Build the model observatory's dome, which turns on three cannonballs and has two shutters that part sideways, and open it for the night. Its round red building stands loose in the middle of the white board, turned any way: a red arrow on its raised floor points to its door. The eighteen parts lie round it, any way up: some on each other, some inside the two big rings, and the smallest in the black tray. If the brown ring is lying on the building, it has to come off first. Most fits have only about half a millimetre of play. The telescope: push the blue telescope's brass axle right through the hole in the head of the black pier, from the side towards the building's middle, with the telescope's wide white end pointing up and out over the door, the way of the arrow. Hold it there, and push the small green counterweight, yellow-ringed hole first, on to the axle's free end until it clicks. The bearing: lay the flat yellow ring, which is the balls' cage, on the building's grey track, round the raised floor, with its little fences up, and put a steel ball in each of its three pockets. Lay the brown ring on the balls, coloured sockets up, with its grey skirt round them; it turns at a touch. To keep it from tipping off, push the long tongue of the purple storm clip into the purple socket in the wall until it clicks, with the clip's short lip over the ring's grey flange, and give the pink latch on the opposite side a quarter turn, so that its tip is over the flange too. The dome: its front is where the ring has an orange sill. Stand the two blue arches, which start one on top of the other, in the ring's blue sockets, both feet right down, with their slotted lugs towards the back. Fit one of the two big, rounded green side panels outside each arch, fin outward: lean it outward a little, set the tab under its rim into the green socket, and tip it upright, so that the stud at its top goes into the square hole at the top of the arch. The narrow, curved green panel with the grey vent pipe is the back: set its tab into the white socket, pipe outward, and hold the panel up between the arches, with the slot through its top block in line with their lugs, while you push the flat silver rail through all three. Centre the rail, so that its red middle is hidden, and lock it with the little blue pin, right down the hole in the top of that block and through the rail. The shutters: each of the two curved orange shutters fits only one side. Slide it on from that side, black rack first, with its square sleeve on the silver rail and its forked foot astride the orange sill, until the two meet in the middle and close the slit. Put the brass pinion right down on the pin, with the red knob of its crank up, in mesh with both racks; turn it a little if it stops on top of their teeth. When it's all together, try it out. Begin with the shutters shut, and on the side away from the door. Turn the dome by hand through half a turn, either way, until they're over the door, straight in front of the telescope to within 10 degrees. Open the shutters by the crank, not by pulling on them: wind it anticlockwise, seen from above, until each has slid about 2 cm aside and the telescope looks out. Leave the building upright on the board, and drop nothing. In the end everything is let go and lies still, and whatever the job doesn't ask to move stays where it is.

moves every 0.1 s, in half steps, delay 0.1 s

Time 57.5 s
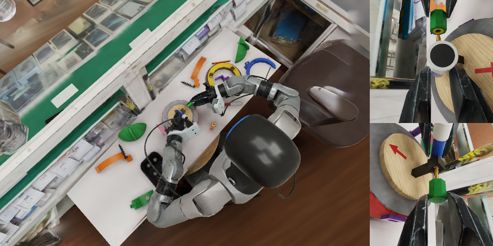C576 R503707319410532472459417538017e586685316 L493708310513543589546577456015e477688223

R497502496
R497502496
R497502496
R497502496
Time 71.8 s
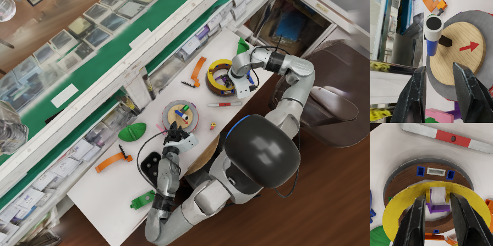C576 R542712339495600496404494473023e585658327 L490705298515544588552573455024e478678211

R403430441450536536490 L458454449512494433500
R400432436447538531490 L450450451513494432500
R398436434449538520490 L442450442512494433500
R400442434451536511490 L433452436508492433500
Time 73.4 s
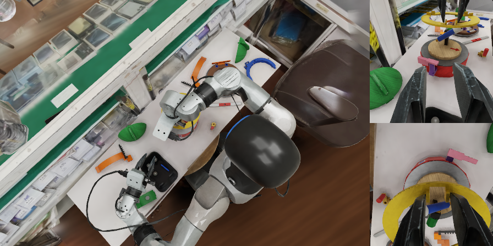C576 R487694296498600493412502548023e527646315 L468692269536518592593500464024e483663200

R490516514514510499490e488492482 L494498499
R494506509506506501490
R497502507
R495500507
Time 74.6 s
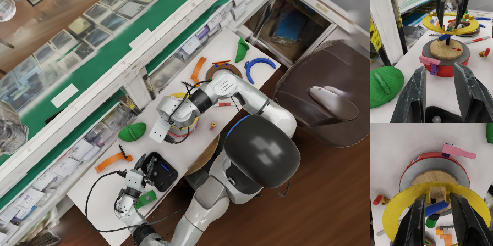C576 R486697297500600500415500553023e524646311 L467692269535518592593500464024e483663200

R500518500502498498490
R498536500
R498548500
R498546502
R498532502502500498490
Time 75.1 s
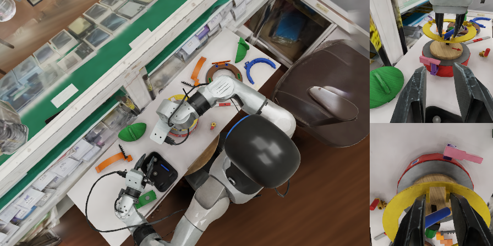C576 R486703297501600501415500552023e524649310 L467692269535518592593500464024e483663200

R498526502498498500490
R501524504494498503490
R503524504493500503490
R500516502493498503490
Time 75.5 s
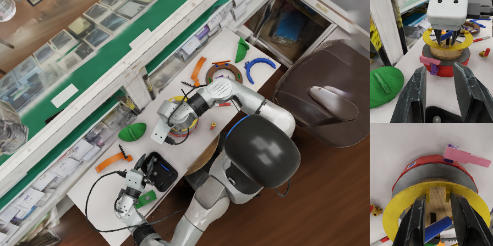C576 R486709298501600500415501553023e524653311 L467692269535518592593500464024e483663200

R500512498494498503490
R500512498
R501512496
R502512498496498503490
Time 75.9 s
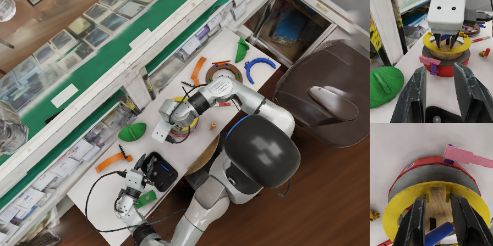C576 R486711299499600498415501553023e525655312 L467692269535518592593500464024e483663200

R502512498
R501506496
R499502496
hold
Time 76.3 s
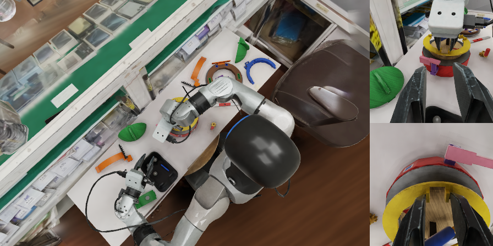C576 R486713299498600497415500553023e525656313 L467692269535518592593500464024e483663200

hold
R501500496
R501500496
hold
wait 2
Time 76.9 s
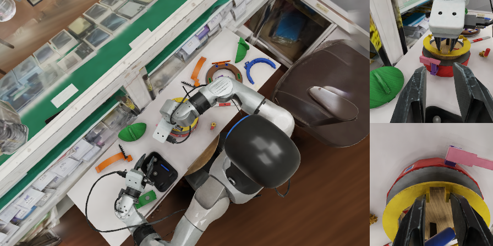C576 R486713299498600496415500553023e525657313 L467692269535518592593500464024e483663200

hold
R500508498
R499514496
R497514494
R495508493
R495506495
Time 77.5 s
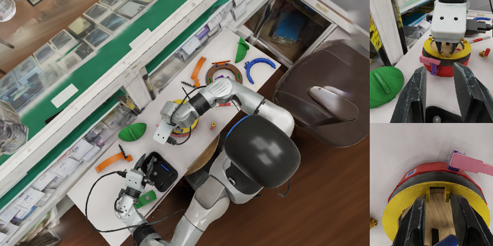C576 R486714297498600495414501552023e525658313 L467692269535518592593500464024e483663200

R495506497
R497510496504500497490
R497512496505498495490
R499514496507498495490
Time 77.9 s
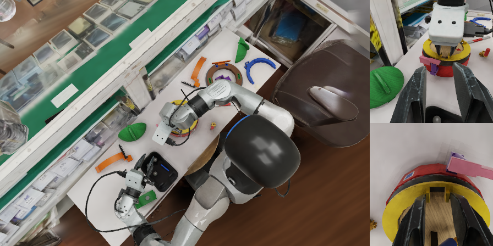C576 R485716297499600497415501553023e524658311 L467692269535518592593500464024e483663200

R500512498507498495490
R500512500506498497490
R502512500
R502512500
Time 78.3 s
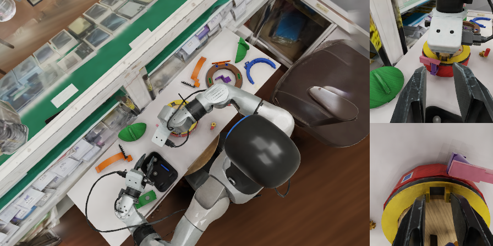C576 R485717297501600500415501553023e523659309 L467692269535518592593500464024e483663200

R502508500
R502504500
hold
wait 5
R500500500502500500514
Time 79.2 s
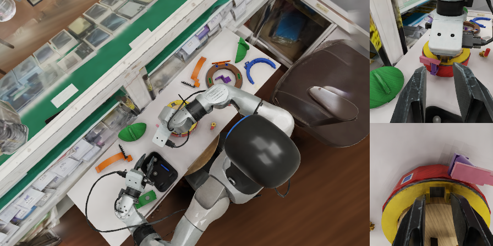C576 R485718297501600500415501552023e523660309 L467692269535518592593500464024e483663200

R500500500500500500509
R498498500498500500506
R498496502
R498496502
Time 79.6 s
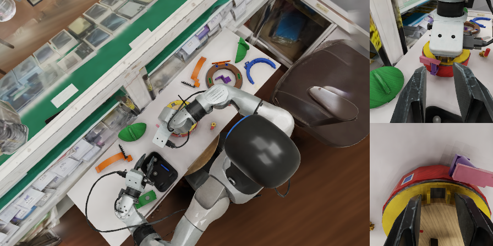C576 R485719297501600501414501551032e523660309 L467692269535518592593500464024e483663200

R498498500
R498488500
R498478500
R500460498
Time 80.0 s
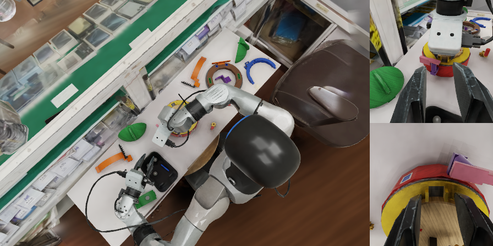C576 R485718297501600500415500552031e523659309 L467692269535518592593500464024e483663200

R502450498
R501464496
R501484496
R502496498
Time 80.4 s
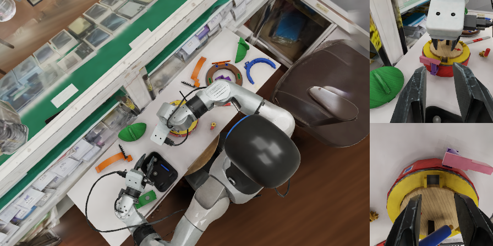C576 R485711298500600500415500552031e523655310 L467692269535518592593500464024e483663200

R500496498
R500496498
R500496498
hold
hold
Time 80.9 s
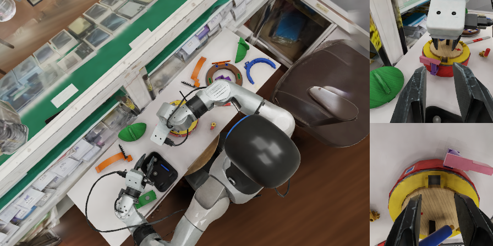C576 R485711297501600500415501552031e523654310 L467692269535518592593500464024e483663200

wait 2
R502476502498500502500 L493520493491502506508
R505452505497502505500 L485540487482504514508
R521422516487502515500 L488572490462510524505
R535408524476502525500 L491594496445510531500
R553408535464502537500 L499598494435510531500
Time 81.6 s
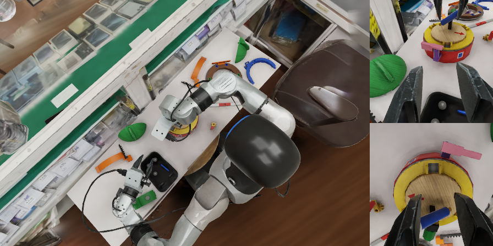C576 R487701301495600496416498555031e529650316 L465699268536534587592504461031e481663202

R563420533455500543500 L502594489432508529500
R569432540452500548500 L506578487437508524500
R569436544451500554500 L505568483443506523500
R572448547451502554500 L506556480452504517500
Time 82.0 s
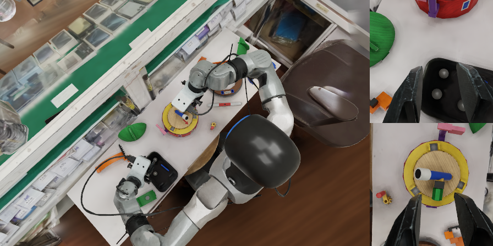C576 R500689312470591472422494563031e555651331 L465713267531569566589504454031e478658206

R573452551452504556500 L506548480458504514500
R572460555454508558500 L503536485467502510500
R570466568456512557500e604538456 L504532487473502509500
R569478574458518557500e571546458 L504520489485502505500
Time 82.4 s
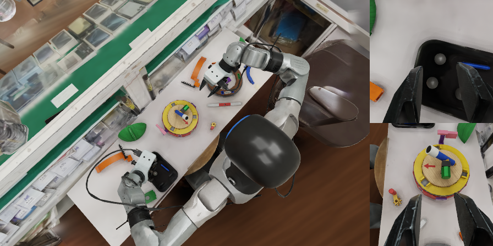C576 R516686322445567450430496571031e583659328 L465719265525584548588501452031e476658208

R573488582460524557500 L503510493492502502500
R565502575465526550500 L502504498
R556514569467526543500
R524522542475522531500
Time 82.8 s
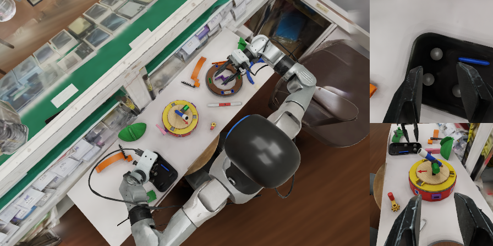C576 R528687335423533446442497581031e591669322 L466721264525586544588499452031e476659208

R502526520480520522500
R485520499488512510500
R480512492493506505500
R486506490
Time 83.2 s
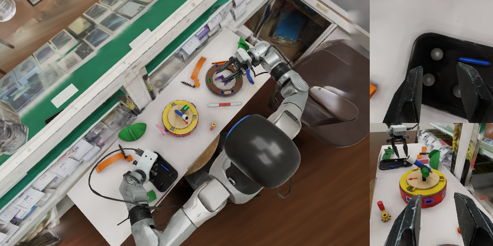C576 R528691338415518451450499587031e589675320 L466721264525586544587500451031e476659208

R494504491e504492501
R499504496e506490501
R501500496
hold
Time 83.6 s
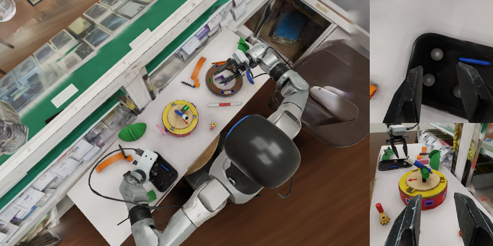C576 R526692337415517451450500587031e589675321 L466721264525587544587500451031e476659208

hold
hold
hold
hold
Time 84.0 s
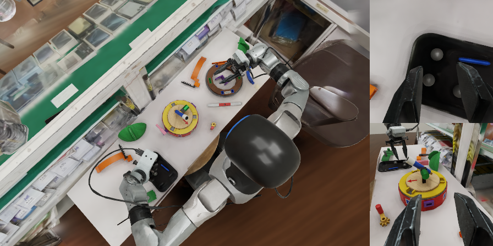C576 R526692337414517451450500587031e590675321 L466721264525586544587500451031e476660208

hold
L501512506
L504520509
L504524509498502502500
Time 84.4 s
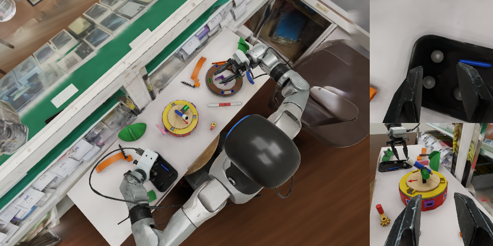C576 R526692337414517451450500587031e590675321 L467722266525586544587500451031e476661208

L500522502
L500520502
L500516502
L498510502
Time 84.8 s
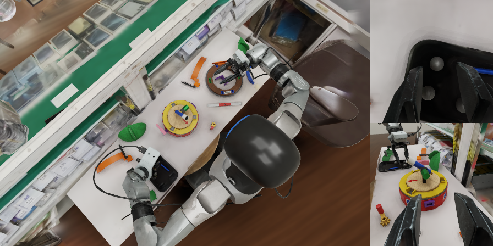C576 R526692337414517451450500587031e590675321 L468726267525586543586500450031e475665209

L498508502
L500510502
L501512504
L499512504
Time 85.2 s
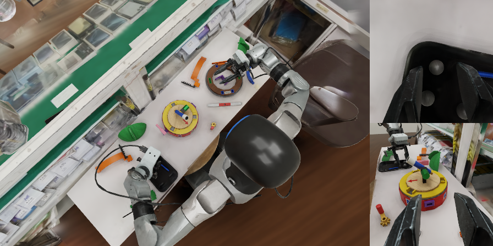C576 R526692337414517451450500587031e590675321 L468727268526587543586499450031e475667210

L496508503
L496504501
hold
hold
